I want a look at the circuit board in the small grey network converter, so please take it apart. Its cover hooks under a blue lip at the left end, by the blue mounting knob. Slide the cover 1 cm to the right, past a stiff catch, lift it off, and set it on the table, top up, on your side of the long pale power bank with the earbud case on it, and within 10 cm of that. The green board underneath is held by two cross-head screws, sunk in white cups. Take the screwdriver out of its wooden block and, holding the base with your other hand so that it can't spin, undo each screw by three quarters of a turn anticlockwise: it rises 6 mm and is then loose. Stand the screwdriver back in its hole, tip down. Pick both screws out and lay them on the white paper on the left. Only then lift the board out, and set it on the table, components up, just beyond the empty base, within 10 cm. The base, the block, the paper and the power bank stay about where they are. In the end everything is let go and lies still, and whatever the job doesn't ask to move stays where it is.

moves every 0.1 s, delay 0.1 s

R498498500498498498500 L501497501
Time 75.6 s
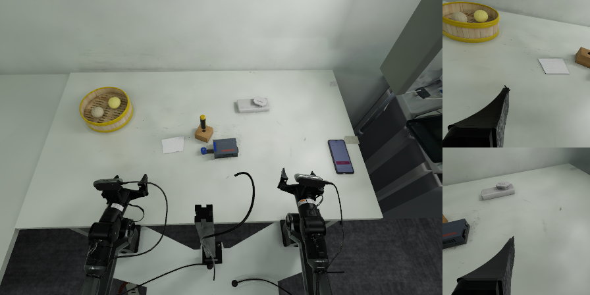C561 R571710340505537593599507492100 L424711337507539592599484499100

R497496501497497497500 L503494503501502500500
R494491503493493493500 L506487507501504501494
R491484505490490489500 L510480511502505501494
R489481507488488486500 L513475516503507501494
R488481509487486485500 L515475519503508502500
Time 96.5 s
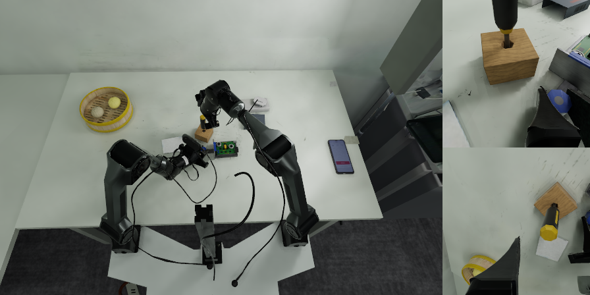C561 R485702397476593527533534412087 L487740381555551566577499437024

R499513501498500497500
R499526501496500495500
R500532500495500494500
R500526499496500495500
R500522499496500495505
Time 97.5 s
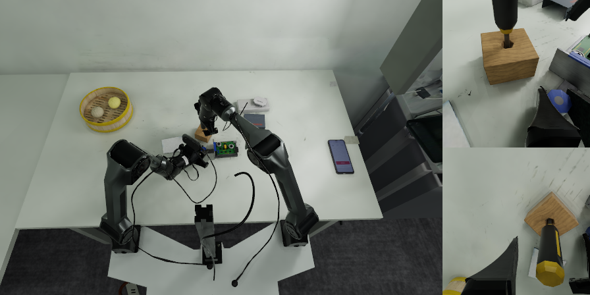C561 R485718398486597520536524410091 L487740381555551566577499437024

R500509499
R500509499498500498500
R500509499
R500508499
R500505499
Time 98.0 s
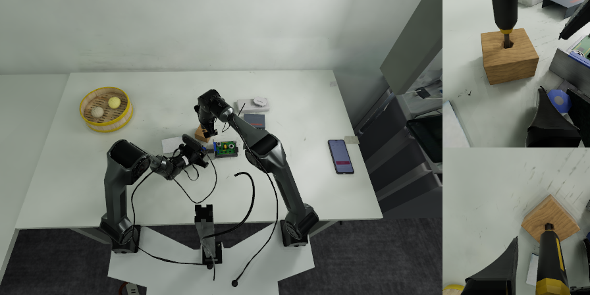C561 R485721398488598518537522410091 L487740381555551566577499437024

R500503499
R500502499
R501502499
R501502499
hold
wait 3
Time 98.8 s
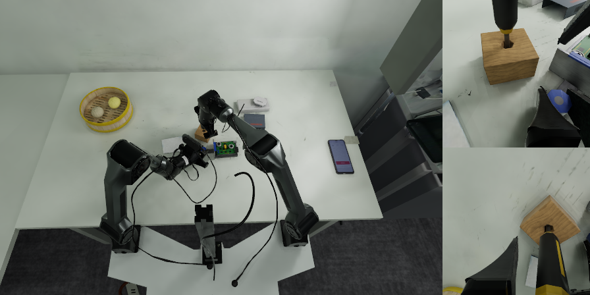C561 R485722398488598518537521409091 L487740381555551566577499437024

hold
hold
R500500498499500499486
R501501497499500499486
R501501497499500499477
R500501498500500499483
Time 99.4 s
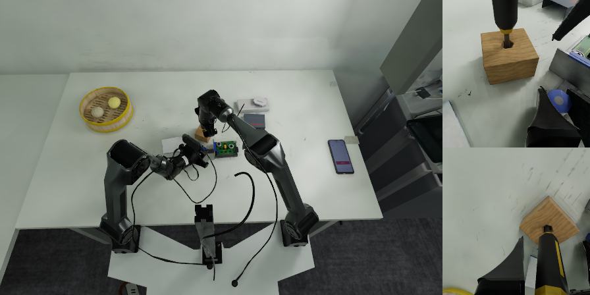C561 R485722397489598517537520409070 L487740381555551566577499437024

R500501498500500499492
hold
hold
hold
R501501499500500500460
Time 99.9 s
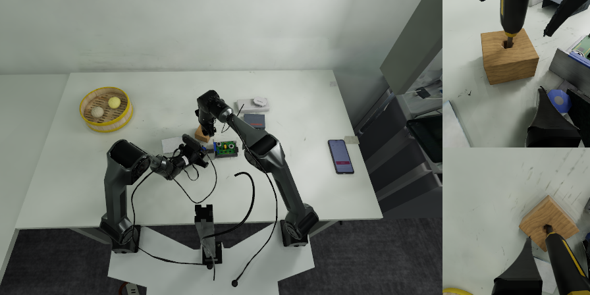C561 R485722397489598518537520409062 L487740381555551566577499437024

R501501499500500500460
R500500500500500500460
R500498500500500500471
R500499500500500500478
R500499500500500500478
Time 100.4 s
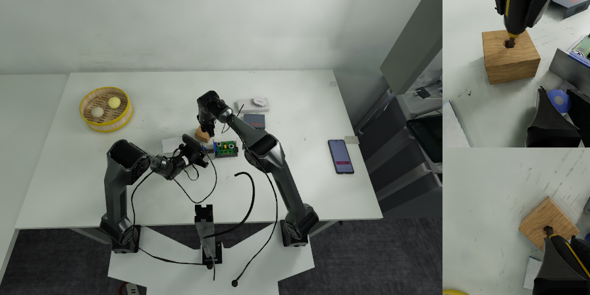C561 R485723397490598517537520409023 L487740381555551566577499437024

R500499500500500500478
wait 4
R500497500
R500495499500500501490
R501489499501500503490
R501483498502499504490
R501475498503499505490
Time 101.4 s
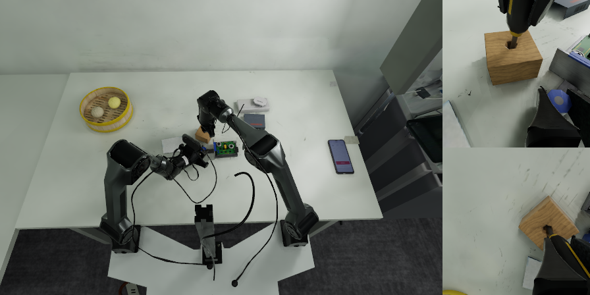C561 R486721396490598517537520409023 L487740381555551566577499437024

R501471497503499506490
R505471495503500506490
R510472493502501506490
R521482488500503503490
R529490484497505501490
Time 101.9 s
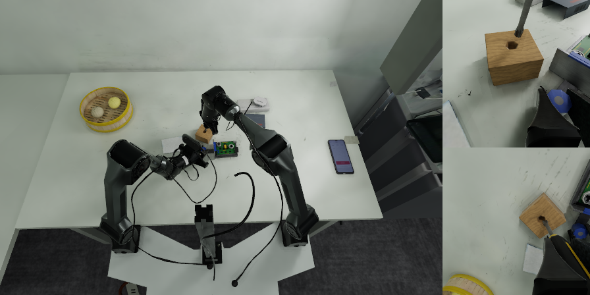C561 R490710393486597520535523409023 L487740381555551566577499437024

R529497485496505501490
R531500484496506500490
R531501484496506500490
R528501484496507500490
R521501489497506500490
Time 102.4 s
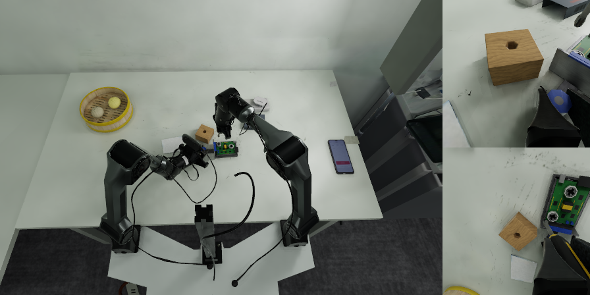C561 R504709385491599514530516406023 L487740381555551566577499437024

R517503492497504500490
R514506493497503500490
R513507493497503500490
R511506494497503501490
R509504495498502501490
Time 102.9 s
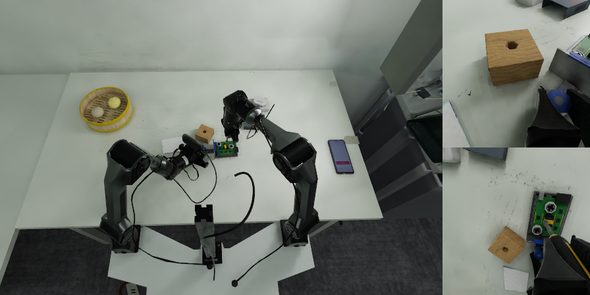C561 R510711382495599510526511404023 L487740381555551566577499437024

R507503496498502501490
R505505497
R504506498498501501490
R504507498
R502505499
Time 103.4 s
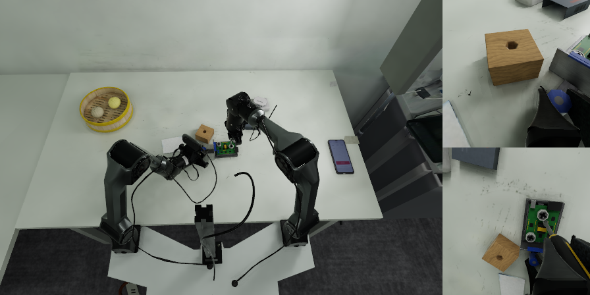C561 R513713380496600507525508403023 L487740381555551566577499437024

R501504500
R499501502
R499500502
R498500502
R498501502
hold
